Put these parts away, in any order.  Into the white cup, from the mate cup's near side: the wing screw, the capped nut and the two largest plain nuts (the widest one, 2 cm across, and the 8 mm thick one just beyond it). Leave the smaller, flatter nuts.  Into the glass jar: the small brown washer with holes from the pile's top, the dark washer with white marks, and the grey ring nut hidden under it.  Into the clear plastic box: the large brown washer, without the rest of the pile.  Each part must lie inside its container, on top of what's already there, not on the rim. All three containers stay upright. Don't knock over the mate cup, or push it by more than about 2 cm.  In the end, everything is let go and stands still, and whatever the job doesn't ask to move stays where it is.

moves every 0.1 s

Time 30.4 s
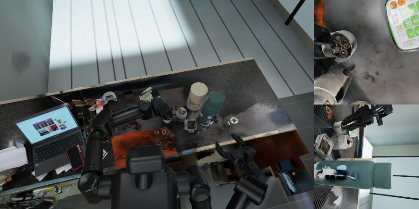C561 R591763349457524587590500544103e568771228 L520805395529595509588470536023e427741346

L499488499
L484482495500500501500
L468480493501500502500
L450487489504501503500
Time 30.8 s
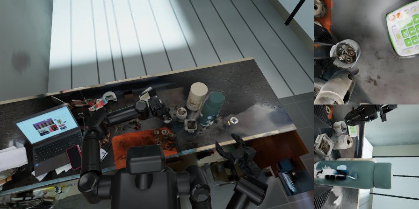C561 R591763349457524587590500544103e568771228 L512799391527596509589471534023e418739345

L440495484505503505500
L435501482505503507500
L435503481506503508500
L435503480507504508500e446482481
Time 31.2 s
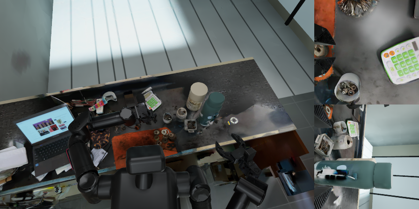C561 R591763349457524587590500544103e568771228 L488800382519597516594478527023e397737339

L434503481507504508500e447476478
L432501486508504509500
L433502487507504509500
L433504489506504508500
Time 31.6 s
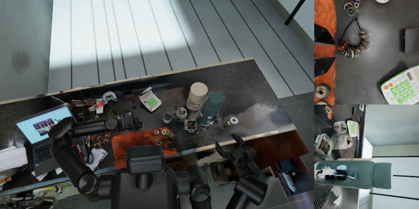C561 R591763349457524587590500544103e568771228 L463801374508597524598487517023e378731327

L433505492506503507500e457480460
L434506498505501506500e462480460
L435505505505501505500
L445507512503500503500
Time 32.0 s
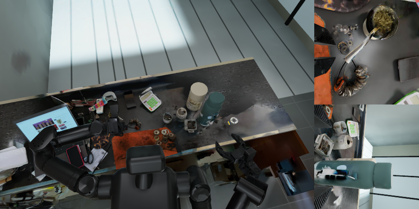C561 R591763349457524587590500544103e568771228 L441804372503595530599493512023e365725313

L453510514
L467510517
L476510518
L487507514
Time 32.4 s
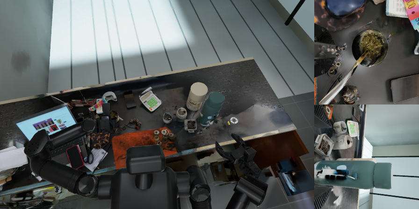C561 R591763349457524587590500544103e568771228 L426808379501595531599494513023e362725307

L493505509
L498502504
hold
hold
